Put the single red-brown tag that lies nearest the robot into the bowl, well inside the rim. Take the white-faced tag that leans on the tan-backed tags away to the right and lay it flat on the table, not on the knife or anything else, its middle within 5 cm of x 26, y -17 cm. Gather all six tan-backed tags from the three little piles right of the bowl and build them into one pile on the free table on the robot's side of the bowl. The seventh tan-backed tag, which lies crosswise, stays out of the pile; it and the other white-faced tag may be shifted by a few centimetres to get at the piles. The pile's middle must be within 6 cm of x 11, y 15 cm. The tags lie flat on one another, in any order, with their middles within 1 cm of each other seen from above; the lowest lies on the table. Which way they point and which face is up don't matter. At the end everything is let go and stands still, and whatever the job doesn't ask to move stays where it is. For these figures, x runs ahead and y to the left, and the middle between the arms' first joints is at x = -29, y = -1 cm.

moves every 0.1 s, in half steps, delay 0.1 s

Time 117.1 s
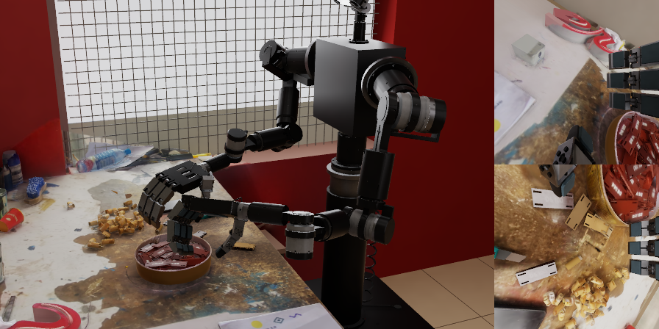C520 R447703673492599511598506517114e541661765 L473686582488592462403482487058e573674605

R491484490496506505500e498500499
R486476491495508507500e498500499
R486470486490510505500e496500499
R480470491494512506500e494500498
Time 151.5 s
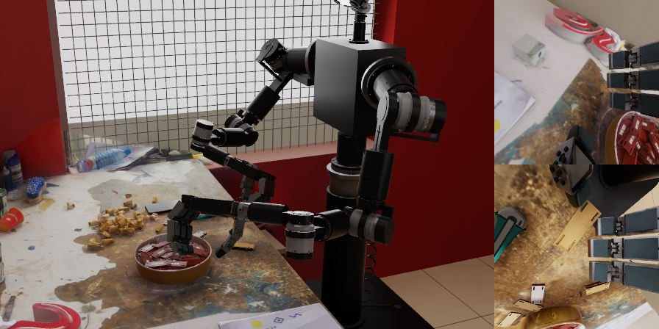C520 R501710713464590475463511592024e500672801 L473686582488592462403482487058e573674605

hold
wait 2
R500500489501504498500e504500495
R497504463503514497500e512500479
R494506428508524496500e521498459
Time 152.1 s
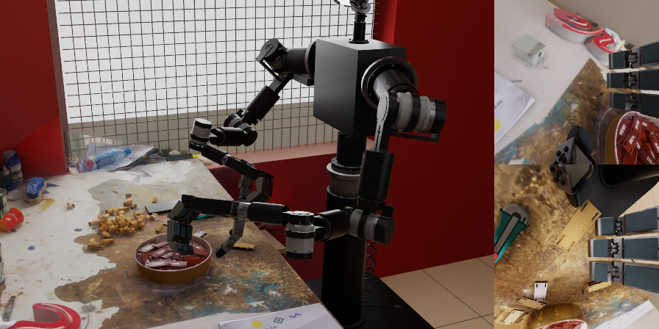C520 R501711710464591478467509594024e501672797 L473686582488592462403482487058e573674605

R494506400510534495500e530494441
R494504381510540495500e540492430
R498504372510544495500e549486424
R502500371510546495500e554480422
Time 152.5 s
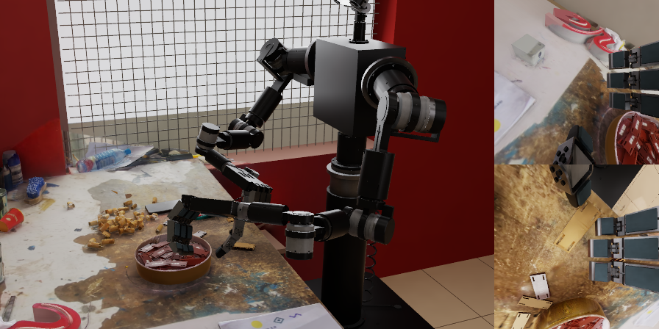C520 R499713687464593496495502600024e509670785 L473686582488592462403482487058e573674605

R507496375508544496500e558476423
R510490384505540498500e558472428
R515486401505534498500e553470436
R517484419503528499500e546472449
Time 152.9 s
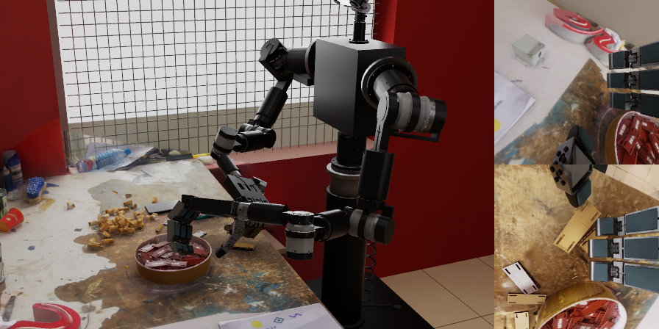C520 R501711663468594512525496597024e519665771 L473686582488592462403482487058e573674605

R515484442500520500500e537478462
R510490465500510500500e523486478
R503496486e508494490
hold
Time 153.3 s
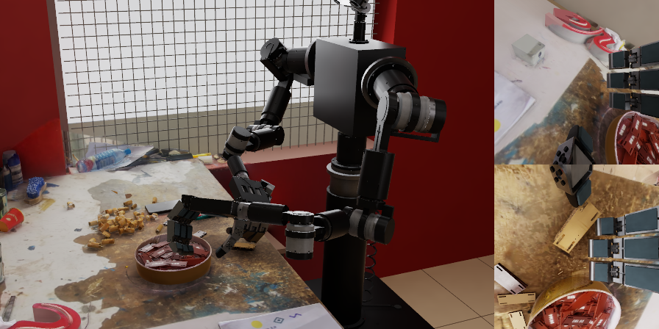C520 R504709655470594514534496594024e525661765 L473686582488592462403482487058e573674605

hold
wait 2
R495500502e496500501
R482500508500496500500e480498501
R480500510500494500500e474496501
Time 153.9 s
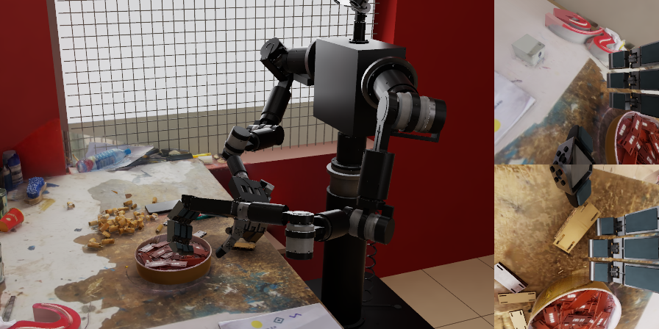C520 R502709655470594514533496594024e524661765 L473686582488592462403482487058e573674605

R487500506e485498501
hold
hold
hold
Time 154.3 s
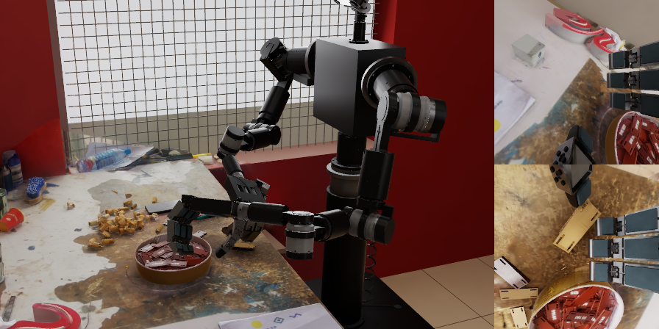C520 R500709656470594514532496595024e521660765 L473686582488592462403482487058e573674605

hold
R495500502500498500500e492498499
R483500507500494500500e477494498
R478500507e475492499
R487498502e485496499
hold
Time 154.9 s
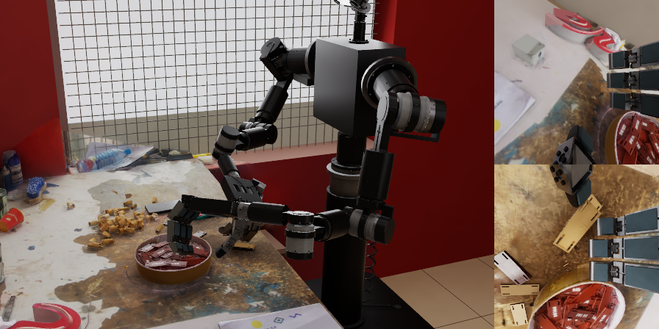C520 R497709657469594513529496595024e518660765 L473686582488592462403482487058e573674605

hold
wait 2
R500512500e498500499
R500532500e496498501
R500536500e494498500
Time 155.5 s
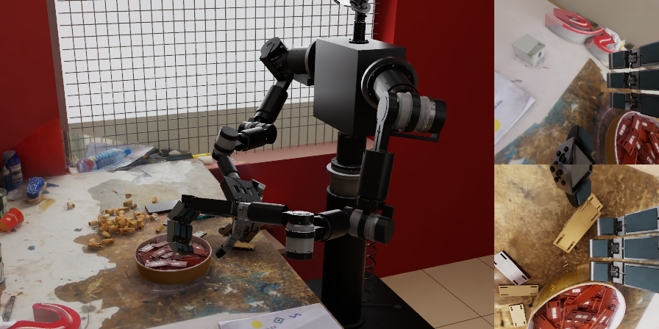C520 R497712657469594513529496596024e518660765 L473686582488592462403482487058e573674605

R499518502e496498499
hold
hold
hold
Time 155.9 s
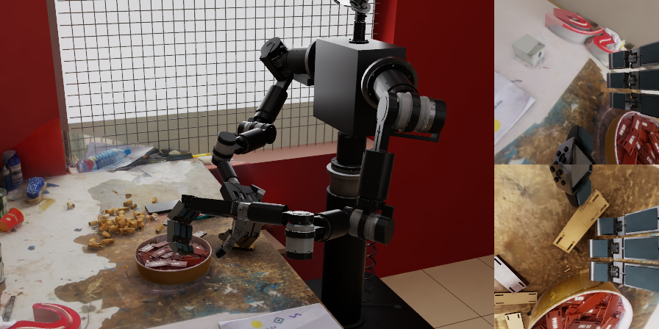C520 R497715657470594513529496596024e517659765 L473686582488592462403482487058e573674605

hold
R502500501500498500519
R501500498500498500519
R500500500500500500505
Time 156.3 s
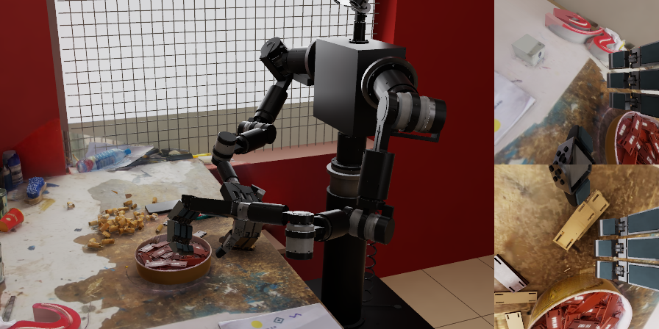C520 R497715657469594513529496596044e517659765 L473686582488592462403482487058e573674605

hold
hold
hold
hold
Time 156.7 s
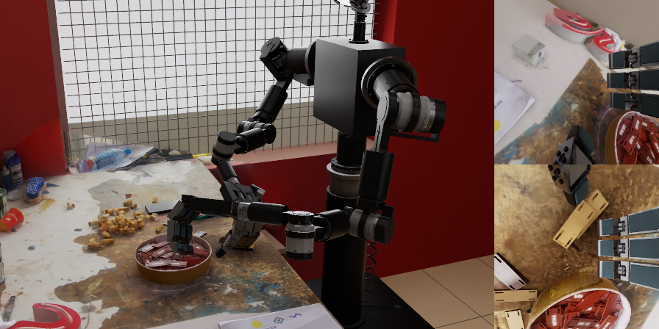C520 R497714657469594513529496596043e517659765 L473686582488592462403482487058e573674605

hold
R499498502
R499494504
R499456502
R500420500
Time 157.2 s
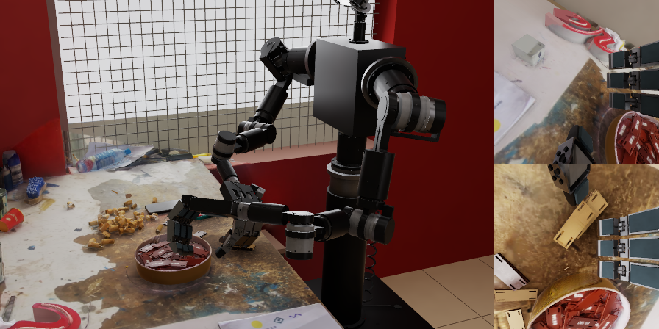C520 R497711658470594514529495596043e517659765 L473686582488592462403482487058e573674605

R496446499
R498486499
hold
hold
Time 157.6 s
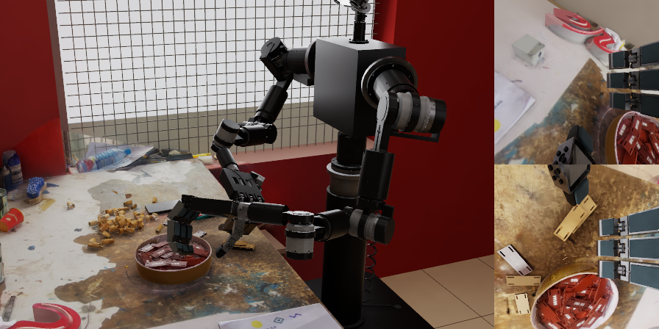C520 R497703657469594512529497596043e519660765 L473686582488592462403482487058e573674605

hold
R493504508499510497500
R484510515497520497500
R479512516497522497500
R481512517498520495500
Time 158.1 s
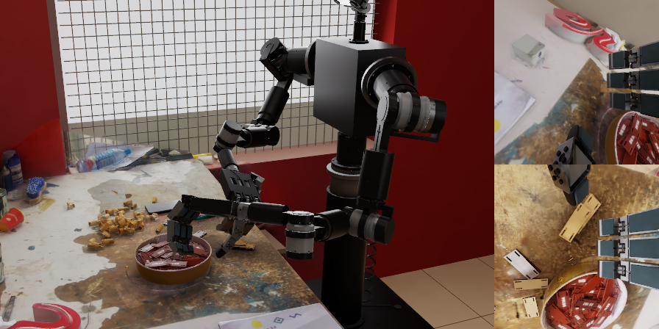C520 R495705660473595514539497592043e522663768 L473686582488592462403482487058e573674605

R479510518496522494500
R481512517496522494500e516526531
R481512517498522495500e514524531
R479512518497522497500
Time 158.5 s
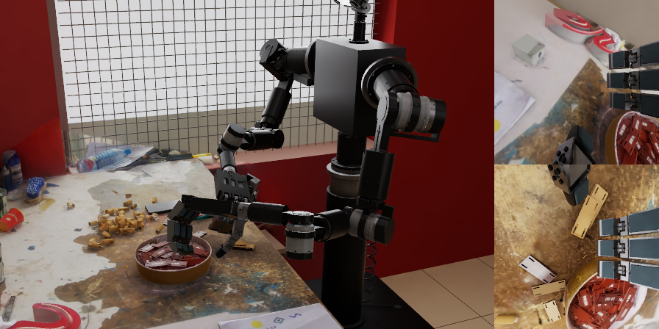C520 R490707663480597516553497585042e526668773 L473686582488592462403482487058e573674605

R479512518497522497500
R483512517498520495500
R482510515496520494500
R482510515496520494500
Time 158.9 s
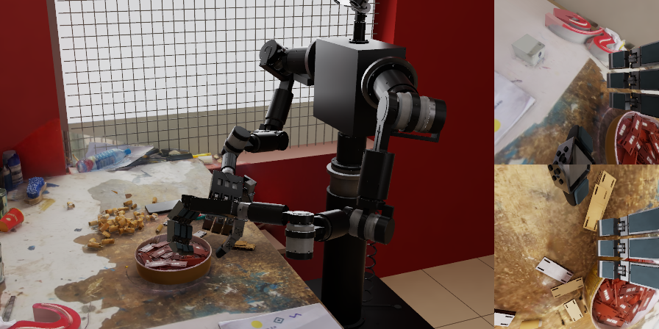C520 R486709667485598516565498576042e531670777 L473686582488592462403482487058e573674605

R490506511499514497500
R490506509499512497500e505508515
R488506509497512497500e505510517
R485508512498512499500
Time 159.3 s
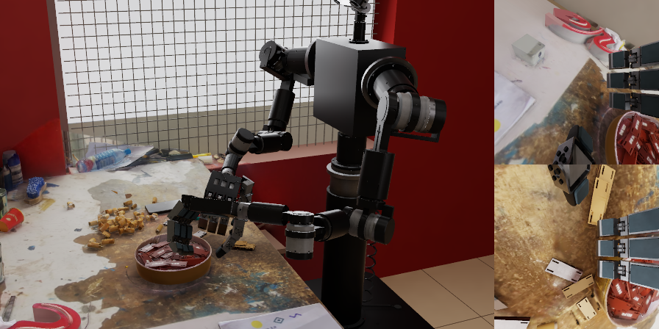C520 R484710668490598515572497569042e534672779 L473686582488592462403482487058e573674605

R490506509499512497500
R491504507499512497500
R494502504499508497500
R499506502e491508512
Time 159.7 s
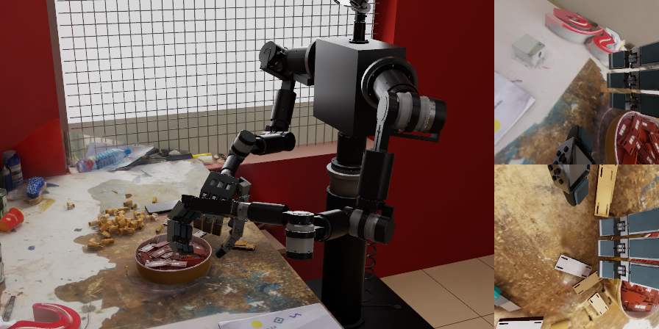C520 R481712670492598516578496563042e536672781 L473686582488592462403482487058e573674605

R500510500e486508514
R497510501
R500508500
R498508499
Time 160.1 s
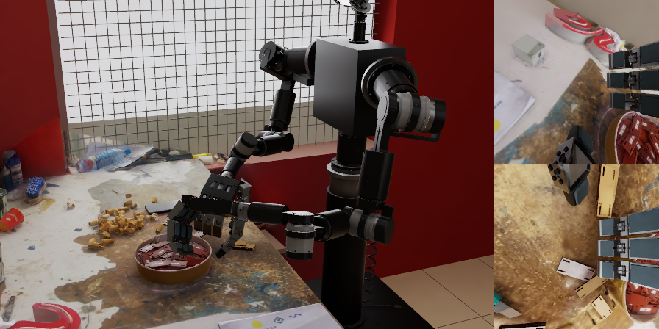C520 R482713670493599515578496563042e535673782 L473686582488592462403482487058e573674605

R500508500
R500506500
R500504500
R498504499
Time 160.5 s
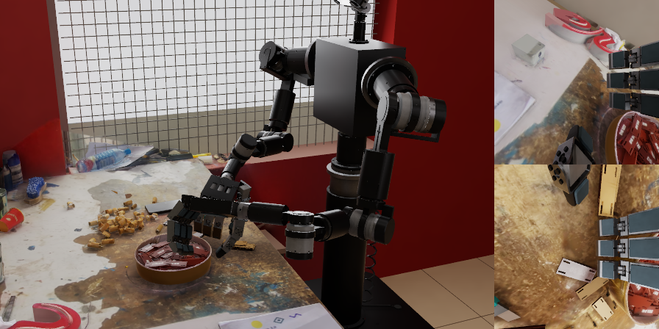C520 R482715670493599515578496563042e535674783 L473686582488592462403482487058e573674605

R498504499e488504509
R500504500e488506509
R497506501
R499504502
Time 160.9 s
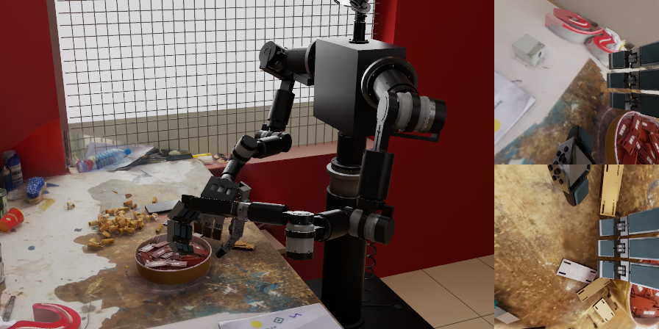C520 R482716670493599515578496563042e533674784 L473686582488592462403482487058e573674605

R500504500
R498504499
R500504500
R500504500
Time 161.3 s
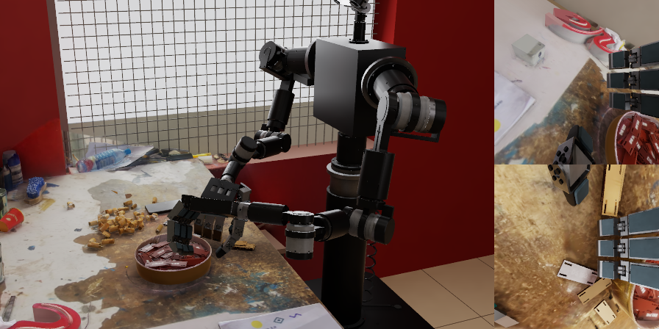C520 R482717670493599515578496563042e533674784 L473686582488592462403482487058e573674605

R500504500
hold
hold
hold
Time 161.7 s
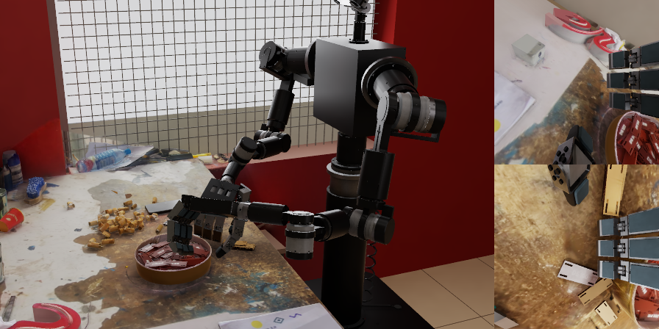C520 R482717670493599515578496563042e533674784 L473686582488592462403482487058e573674605

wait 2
R502502494
R506504489
R506504489
R506502489
R503502492
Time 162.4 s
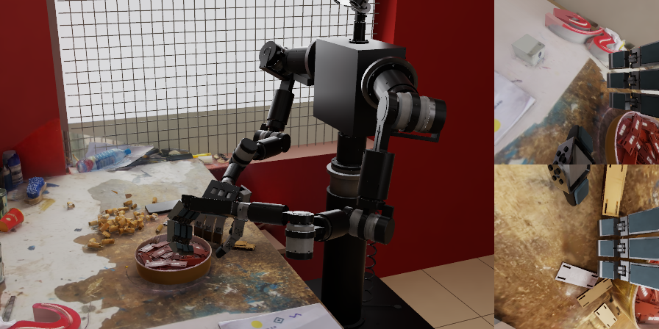C520 R482719669493599516578496562042e533674783 L473686582488592462403482487058e573674605

R506500496
R507500498
R509500499
R507500498
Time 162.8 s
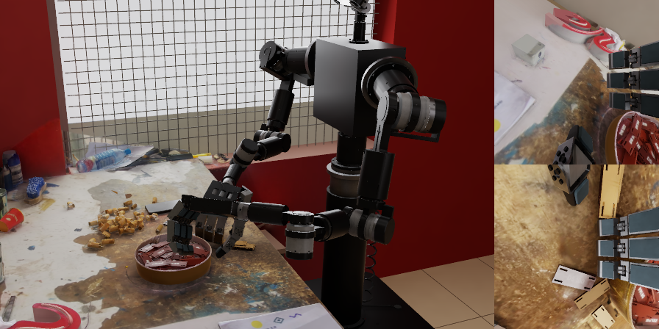C520 R483718668492599515578496563042e533674783 L473686582488592462403482487058e573674605

R507500498
R505500498
R505502498500502500500
R505500498
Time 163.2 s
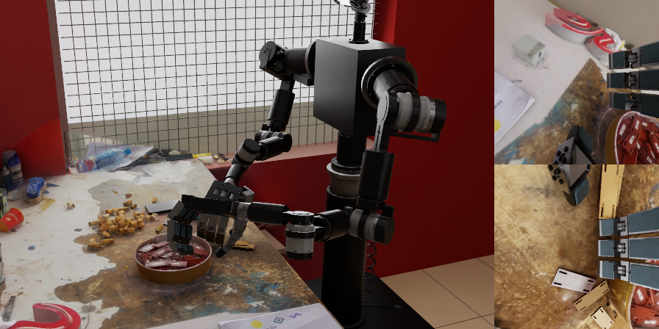C520 R484718667492599515578497562042e534674782 L473686582488592462403482487058e573674605

R505500498
R504500499e496504505
R504500499e498504506
R504500499
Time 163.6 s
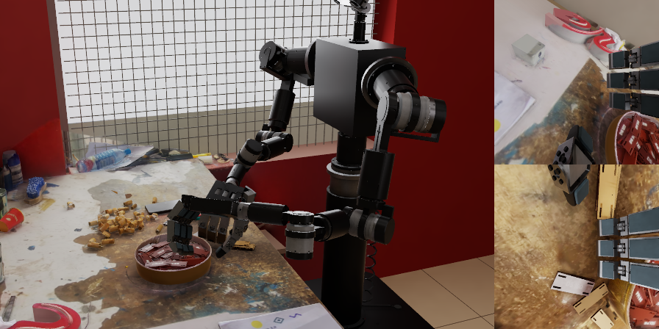C520 R486718667493599515578496562042e535674782 L473686582488592462403482487058e573674605

R505500498
R505500498500502500500
R504502499
R504502499
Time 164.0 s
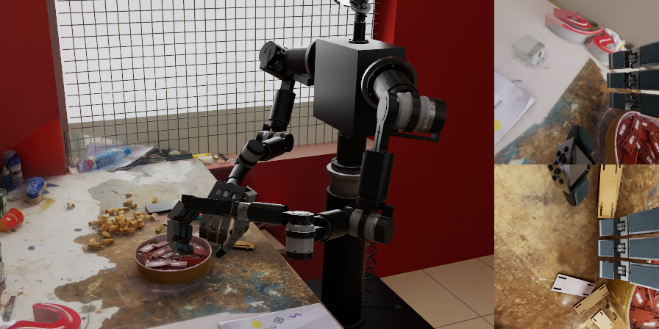C520 R487718667492599515579497561042e536674782 L473686582488592462403482487058e573674605

R504500499
hold
hold
hold
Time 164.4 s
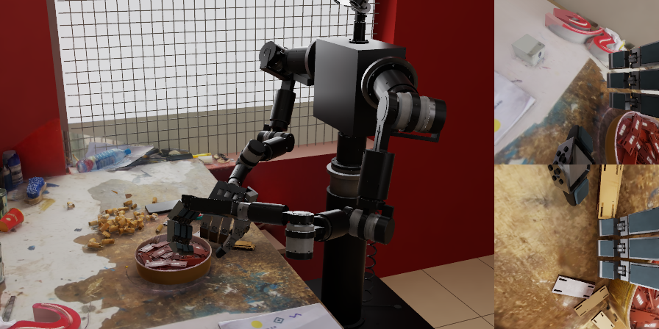C520 R487718667492599515579496561042e537673782 L473686582488592462403482487058e573674605

hold
R505502498500504500500e510498497
R513502494500508500500e526496492
R515498493500508500500e528494493
R510498495e514498497
hold
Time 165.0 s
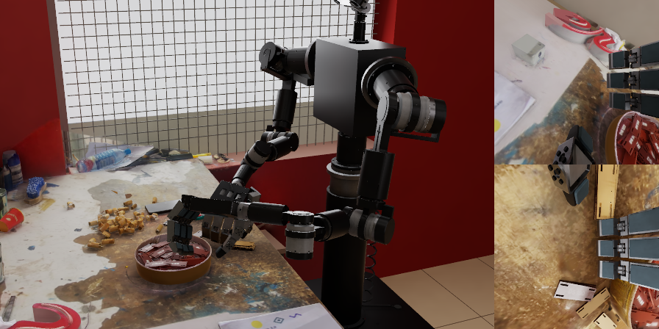C520 R489718665493599515582497557042e540673781 L473686582488592462403482487058e573674605

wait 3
R493498502
R489496502
R490480503
R493464502
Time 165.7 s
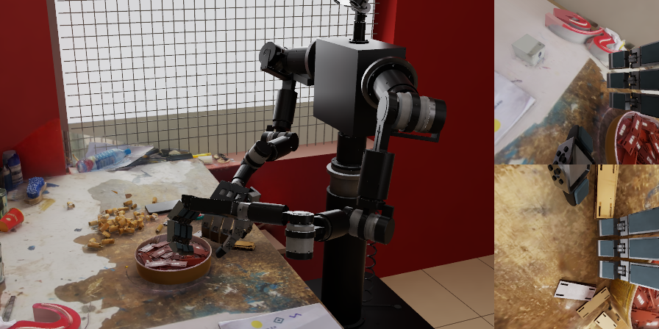C520 R488717666494598516582496558042e541673781 L473686582488592462403482487058e573674605

R484454526
R475450552
R482474538
R494496511e491506512
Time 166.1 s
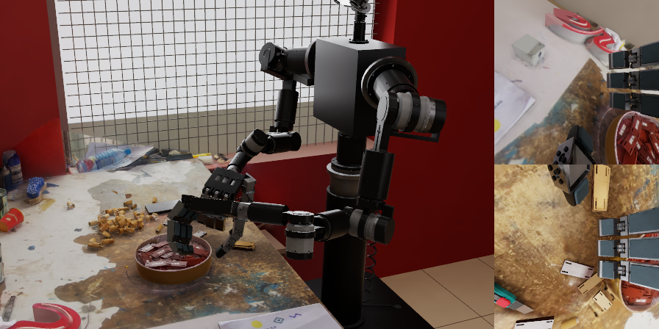C520 R483707672493599515582497557042e542673782 L473686582488592462403482487058e573674605

Re491504507
hold
hold
hold
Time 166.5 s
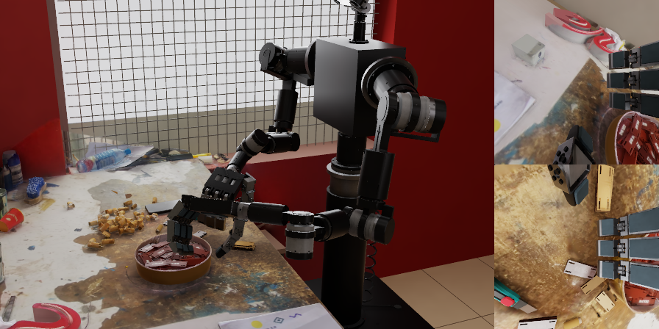C520 R485708672494599516582496558042e542674783 L473686582488592462403482487058e573674605

hold
hold
R482482519500500500540
R464462540500500500540
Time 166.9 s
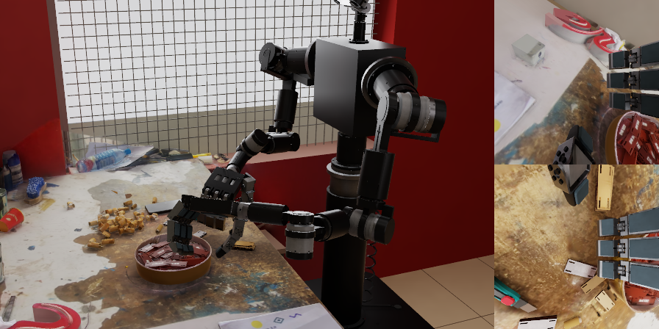C520 R484707674495599515581495558070e541674784 L473686582488592462403482487058e573674605

R456458550499500502540
R457460548502500501532
R457458548502500501514
R457458548
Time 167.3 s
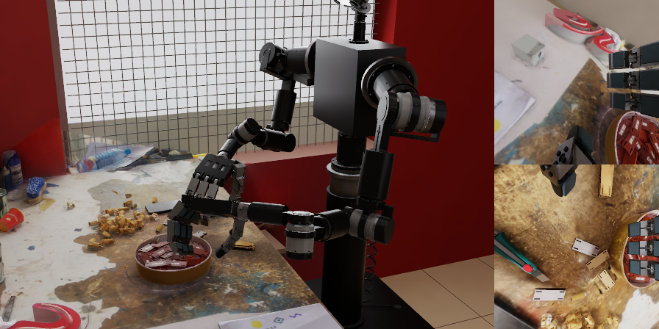C520 R474697684493598516582496557114e536675787 L473686582488592462403482487058e573674605

R475476529
R493494508
hold
hold
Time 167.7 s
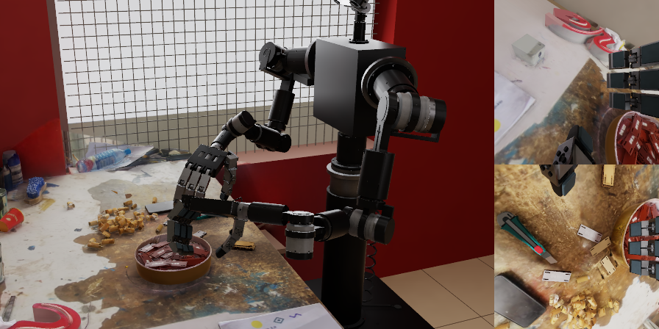C520 R470694688493598516582497557114e532676788 L473686582488592462403482487058e573674605

hold
R492506499e494498498
R470518502506500502500e483494489
R444532503511500504500e463488478
R420538503513500505500e447482470
R409542505516498504500e436474464
